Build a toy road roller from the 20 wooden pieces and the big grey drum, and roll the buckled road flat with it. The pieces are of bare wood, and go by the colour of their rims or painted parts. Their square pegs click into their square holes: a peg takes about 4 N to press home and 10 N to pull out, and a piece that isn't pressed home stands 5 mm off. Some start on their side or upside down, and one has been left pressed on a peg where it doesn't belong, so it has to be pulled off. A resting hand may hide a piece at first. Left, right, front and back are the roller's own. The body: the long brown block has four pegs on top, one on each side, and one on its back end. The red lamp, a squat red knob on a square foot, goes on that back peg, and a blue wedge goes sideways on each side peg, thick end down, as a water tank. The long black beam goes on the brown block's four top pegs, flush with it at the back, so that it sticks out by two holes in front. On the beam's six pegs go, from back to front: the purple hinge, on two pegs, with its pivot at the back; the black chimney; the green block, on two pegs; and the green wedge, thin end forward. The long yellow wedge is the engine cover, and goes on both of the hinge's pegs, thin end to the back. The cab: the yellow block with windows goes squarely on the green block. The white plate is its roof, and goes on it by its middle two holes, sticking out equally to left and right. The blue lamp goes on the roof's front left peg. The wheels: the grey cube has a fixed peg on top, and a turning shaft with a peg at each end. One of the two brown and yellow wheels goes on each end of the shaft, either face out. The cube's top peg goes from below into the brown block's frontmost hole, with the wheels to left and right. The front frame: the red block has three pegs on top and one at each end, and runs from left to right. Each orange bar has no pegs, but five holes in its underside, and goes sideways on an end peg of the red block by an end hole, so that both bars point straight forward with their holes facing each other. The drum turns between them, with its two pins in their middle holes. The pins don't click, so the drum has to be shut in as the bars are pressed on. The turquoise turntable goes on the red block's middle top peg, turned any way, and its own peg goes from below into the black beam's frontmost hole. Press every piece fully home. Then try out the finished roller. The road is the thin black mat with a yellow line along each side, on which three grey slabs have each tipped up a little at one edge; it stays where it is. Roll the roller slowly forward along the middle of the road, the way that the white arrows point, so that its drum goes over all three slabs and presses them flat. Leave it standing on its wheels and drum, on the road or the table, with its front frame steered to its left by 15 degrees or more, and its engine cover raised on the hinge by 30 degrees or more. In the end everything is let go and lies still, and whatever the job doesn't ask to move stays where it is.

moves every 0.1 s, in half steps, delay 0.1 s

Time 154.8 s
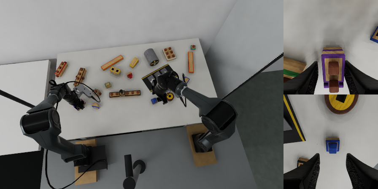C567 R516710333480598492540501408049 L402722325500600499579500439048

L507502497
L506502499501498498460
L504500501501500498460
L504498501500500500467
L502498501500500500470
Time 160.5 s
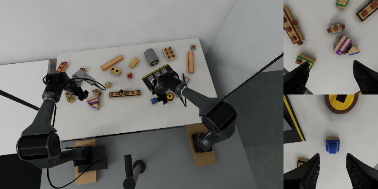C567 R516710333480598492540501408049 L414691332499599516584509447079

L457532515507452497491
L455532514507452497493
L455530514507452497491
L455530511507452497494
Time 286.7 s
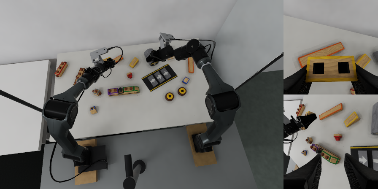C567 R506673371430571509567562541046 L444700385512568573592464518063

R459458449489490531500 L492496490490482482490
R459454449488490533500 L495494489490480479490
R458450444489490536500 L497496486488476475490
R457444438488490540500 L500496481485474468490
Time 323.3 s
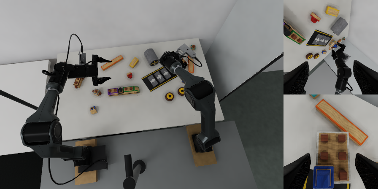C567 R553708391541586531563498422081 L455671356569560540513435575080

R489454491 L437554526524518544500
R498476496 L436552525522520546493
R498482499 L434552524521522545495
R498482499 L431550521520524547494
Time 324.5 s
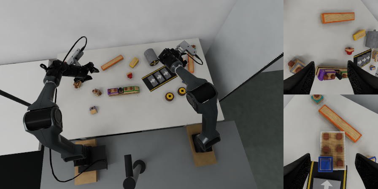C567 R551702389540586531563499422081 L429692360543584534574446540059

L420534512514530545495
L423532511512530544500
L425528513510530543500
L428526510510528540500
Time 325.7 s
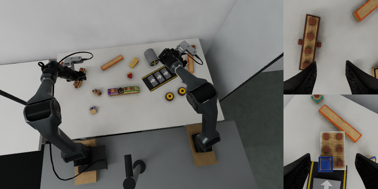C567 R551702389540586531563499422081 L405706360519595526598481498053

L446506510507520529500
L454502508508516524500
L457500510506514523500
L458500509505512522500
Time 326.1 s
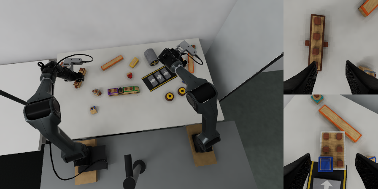C567 R551702389540586531563499422081 L401708360515596524599487490053

L457500507505514522500
L457498507506514523500
L457498507506514523500
L458498509507512522500
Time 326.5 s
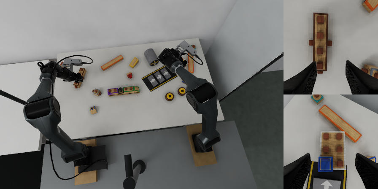C567 R551702389540586531563499422081 L399709359512596523599491485053

L463496509507510519500
L467494510506508516500
L472492510506506516500
L475492510506504516500
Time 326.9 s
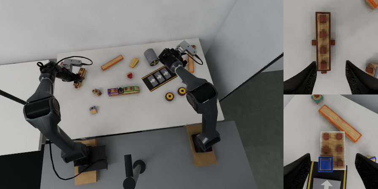C567 R551702389540586531563499422081 L397709359511597523598493482053

L475492510506504516500
L475492510506504516500
L480492508505504511500
L488492507504502508500
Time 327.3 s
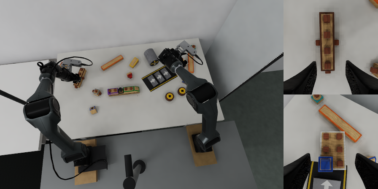C567 R551702389540586531563499422081 L395709360507597524598498481053

L495492504
L496494502
L497494501
L500496500
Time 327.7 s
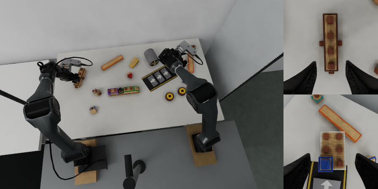C567 R551702389540586531563499422081 L394709361505597525598500480053

hold
hold
hold
hold
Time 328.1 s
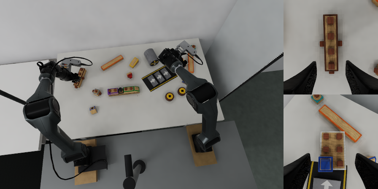C567 R551702389540586531563499422081 L394709361505597525598500480053

hold
L502522504
L504540508
L504546508
L507552504
L509548504
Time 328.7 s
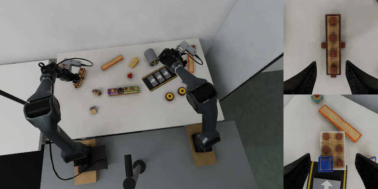C567 R551702389540586531563499422081 L393713362503596527598502481053

L509542504
L508536506
L509530504
L511528502
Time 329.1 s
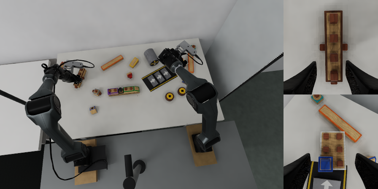C567 R551702389540586531563499422081 L393717363503596527598502481053

L509528501
L509530501
L509526501
L510522499
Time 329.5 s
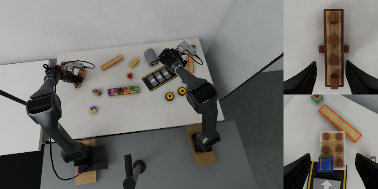C567 R551702389540586531563499422081 L393719363503596527598502481053

L510518499
L508516498
L508516498
L508514498
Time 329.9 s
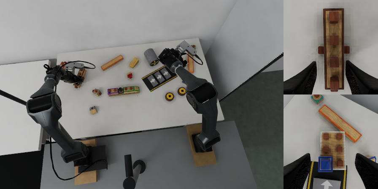C567 R551702389540586531563499422081 L393720363504596527598502481053

L508514498
L508514498497502498460
L507510497497502498460
L506506499498500499462
L504504498498500499470
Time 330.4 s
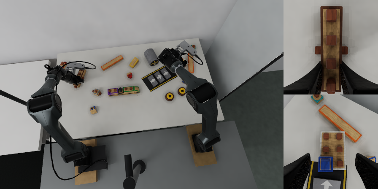C567 R551702389540586531563499422081 L394721363504596526598501481031

L503504499498500499470
L503504499498500499470
L503504499
L503502499
L503502499
L503502499
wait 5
L514468497498504499490
L527436496498508499490
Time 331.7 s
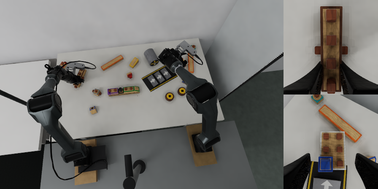C567 R551702389540586531563499422081 L394721363505597525598500480031

L550428493500520500490
L562424493505528503490
L567430496508532506490
L543448497507522504490
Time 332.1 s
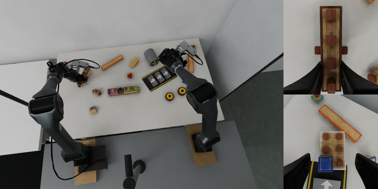C567 R551702389540586531563499422081 L404715362509597522596497471031

L544458488505524503490
L552460484505528503490
L563456481505532503490
L572454478505534503490
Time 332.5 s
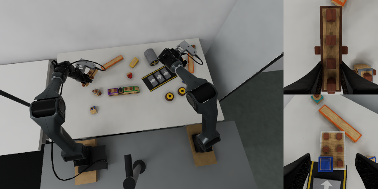C567 R551702389540586531563499422081 L414711360512597520590498457031

L573456474505534503490
L565460474505532503490
L563464470506532502490
L565464466506534502490
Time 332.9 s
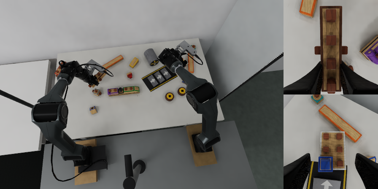C567 R551702389540586531563499422081 L426706356515597518581498441031

L558466466504532501490
L562468464504534501490
L562470460504534501490
L556472463504532501490
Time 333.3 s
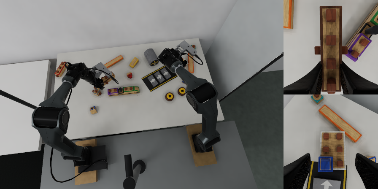C567 R551702389540586531563499422081 L437703350518597516569499427031

L556476458503534499490
L558478452504536498490
L550482457504530498490
L550486454504532498490
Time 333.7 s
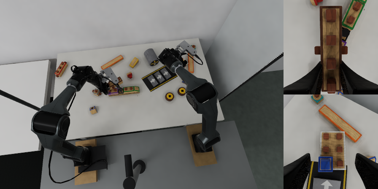C567 R551702389540586531563499422081 L448701343521597512553499415031

L552492450503532499490
L549498451503532499490
L544504455504530498490
L539524459504528498490
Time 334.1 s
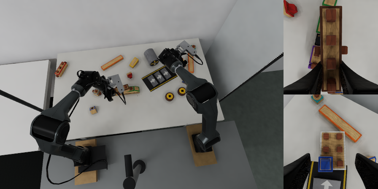C567 R551702389540586531563499422081 L456701335523597508537499407031

L538542460505528496490
L529556467504524498490
L522558474504518498490
L514554483504512498490
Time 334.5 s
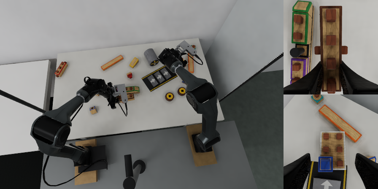C567 R551702389540586531563499422081 L462707328525597505523499403031

L509550487503510499490
L506536492503506499490
L502530497
L499528502
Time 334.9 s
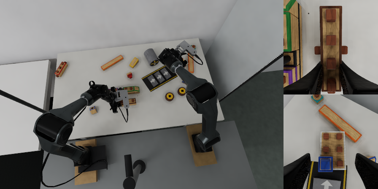C567 R551702389540586531563499422081 L464714325525597505517501402031

L498528503
L496526502
L496524502
L496518499
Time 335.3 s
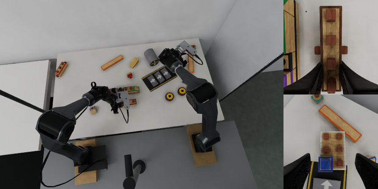C567 R551702389540586531563499422081 L465718325526596506517501402031

L496516499
L496518499
L494516501
L494512501
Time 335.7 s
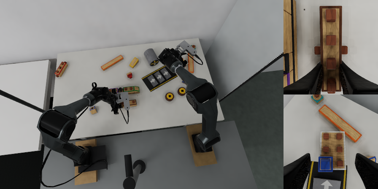C567 R551702389540586531563499422081 L465720325526596506517501402031

L494506501
L494506501
L494506501
L494504501
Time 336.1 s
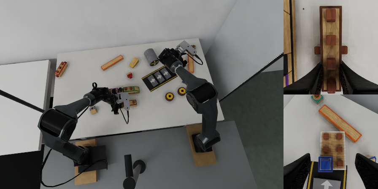C567 R551702389540586531563499422081 L465721325526596506517501401031

L496502499
L496502499
hold
L498502499
L500500500
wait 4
L500500500500500500519
L500500500500500500519
L500500500500500500516
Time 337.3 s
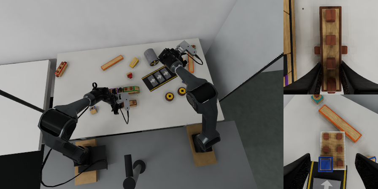C567 R551702389540586531563499422081 L465721325526596506517501401040

hold
hold
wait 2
L494470501
L490440501
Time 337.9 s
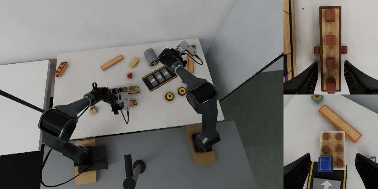C567 R551702389540586531563499422081 L465721325526596506517501401048

L487416508499500502500
L488406514499502504500
L493420529498506511500
L496432538496508514500
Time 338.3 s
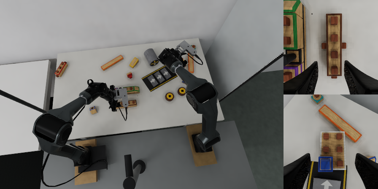C567 R551702389540586531563499422081 L463710327524597505516501401048

L496452546496506517500
L492470545495504518500
L490486544496502521500
L490492544496500521500
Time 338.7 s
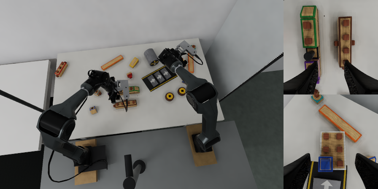C567 R551702389540586531563499422081 L462703335516599503514500401048

L490500544498500521500
L491504539500500519500
L492502526500502514500
L496504517501502510500
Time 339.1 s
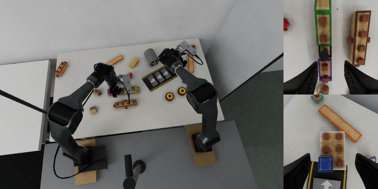C567 R551702389540586531563499422081 L461705343506600501514500401048

L498504511500502507500
L499504509501502506500
L499502509503502507500
L499500509504502505500
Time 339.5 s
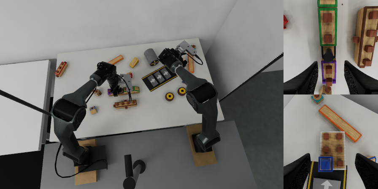C567 R551702389540586531563499422081 L460709344502600499515499401048

L501500510505502503500
L502500511505502503500
L502496511505502503500
L502492508505502503500
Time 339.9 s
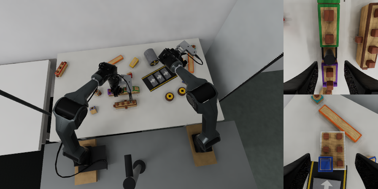C567 R551702389540586531563499422081 L459712345501600498515498401048

L503486507506502502500
L504482505506502502500
L502482504506504502500
L502482504506504502500
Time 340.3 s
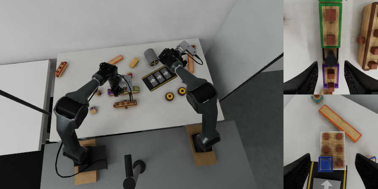C567 R551702389540586531563499422081 L460712345500600498515498401048

L502484504
L502484504
L501488503
L499492502
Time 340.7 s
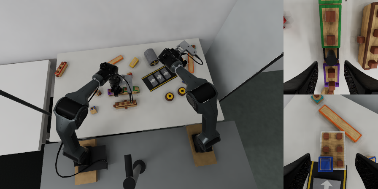C567 R551702389540586531563499422081 L460711346500600500513500401048

hold
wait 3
L498522499498498499500
L498540499
L498548499
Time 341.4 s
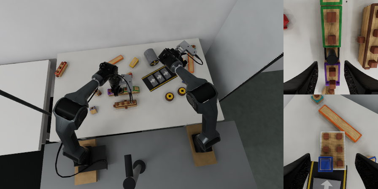C567 R551702389540586531563499422081 L460710346500600502513502401048

L497554498
L495552497
L496546495
L496540495
